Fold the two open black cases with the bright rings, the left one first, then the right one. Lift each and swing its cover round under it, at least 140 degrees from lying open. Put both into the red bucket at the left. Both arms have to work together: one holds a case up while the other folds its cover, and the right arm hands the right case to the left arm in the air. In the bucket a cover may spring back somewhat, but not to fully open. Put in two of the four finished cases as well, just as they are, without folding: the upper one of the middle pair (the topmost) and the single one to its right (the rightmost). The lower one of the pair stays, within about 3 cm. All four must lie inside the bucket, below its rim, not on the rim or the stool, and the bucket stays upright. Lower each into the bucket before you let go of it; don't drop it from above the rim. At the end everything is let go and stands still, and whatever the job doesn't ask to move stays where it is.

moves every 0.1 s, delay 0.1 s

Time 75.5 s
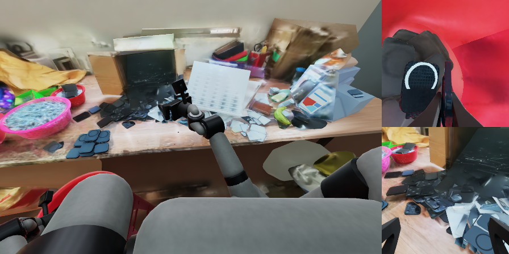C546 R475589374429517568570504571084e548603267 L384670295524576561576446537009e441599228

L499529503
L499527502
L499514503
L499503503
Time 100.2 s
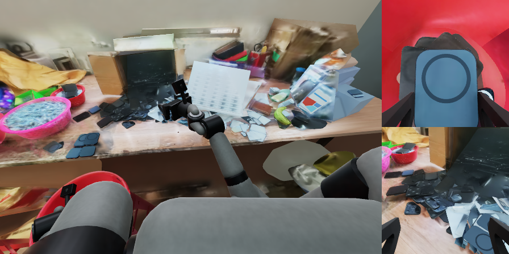C546 R475589374429517568570504571084e548603267 L386675298491586550594492532059e454604222

L499525503
L499525501
L498512503
L498501504
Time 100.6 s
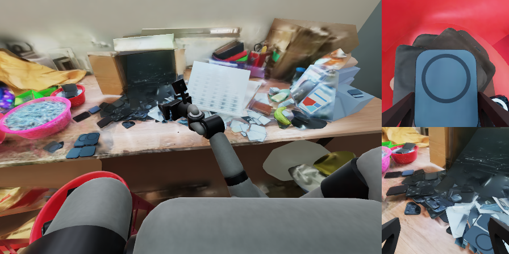C546 R475589374429517568570504571084e548603267 L386685297490586550594492532059e454605225

L497496504501500502525
L498496504501500502525
L498496504501500502521
L498496504
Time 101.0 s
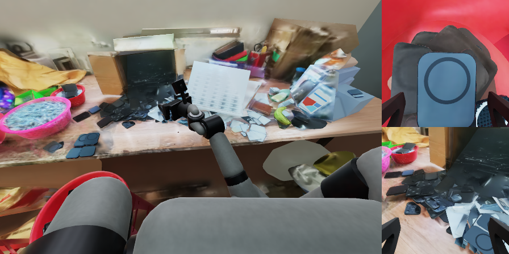C546 R475589374429517568570504571084e548603267 L386685297490586550594492532078e454605226

L499497503
L499498502
hold
L501482499
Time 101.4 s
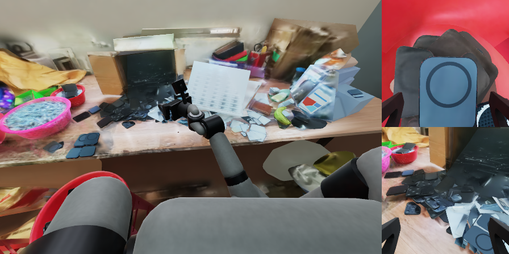C546 R475589374429517568570504571084e548603267 L385685298489586550595493532082e454605225

L502467496
L502455495501501501500
L506458490501503500500
L511455493502506501500
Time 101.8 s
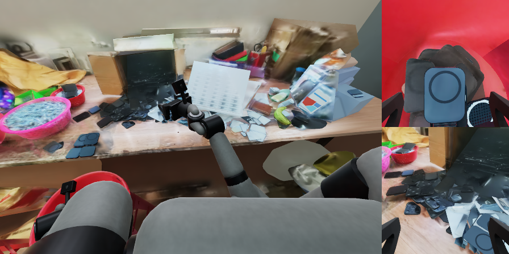C546 R475589374429517568570504571084e548603267 L386670300487584553595495530082e455604221

L512452494503507502500e509494479
L513450495504508503500e510494481
L513452494504507503500
L509475493501503500500
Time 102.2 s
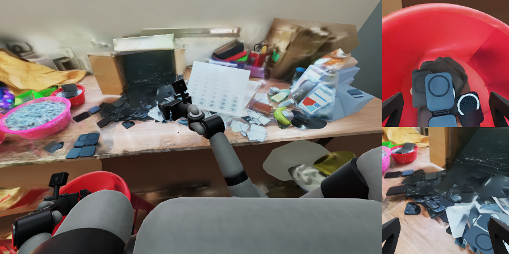C546 R475589374429517568570504571084e548603267 L390648300488580559598500520082e458602213

L505495495
L504504496499500497500
L503503498
L503503498
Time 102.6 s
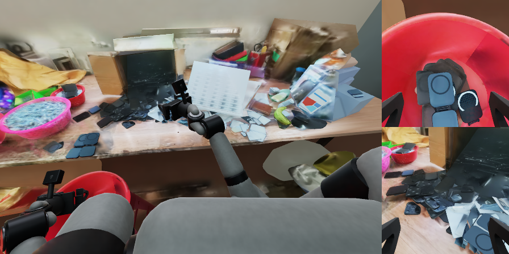C546 R475589374429517568570504571084e548603267 L390643299488579560598502518082e458601210

L503503498
L502501498
L502501498
hold
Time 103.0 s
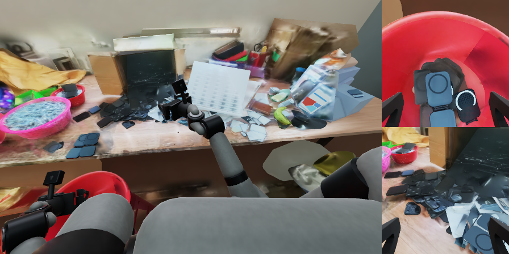C546 R475589374429517568570504571084e548603267 L391644299489579560598500518082e458601210

hold
hold
hold
hold
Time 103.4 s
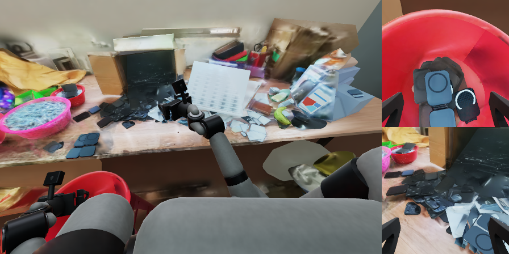C546 R475589374429517568570504571084e548603267 L391644298489579560598500518082e458601210

hold
hold
hold
hold
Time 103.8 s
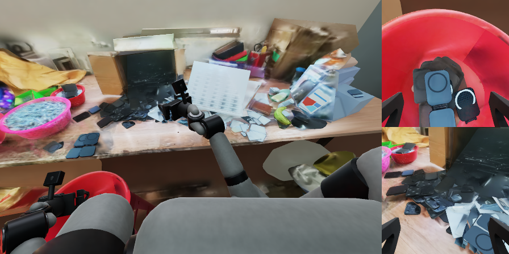C546 R475589374429517568570504571084e548603267 L391644298489580560598500518082e458601210

hold
hold
hold
hold
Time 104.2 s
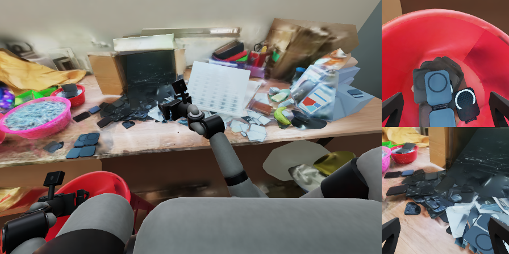C546 R475589374429517568570504571084e548603267 L391644298489580560598500518082e458601210

done
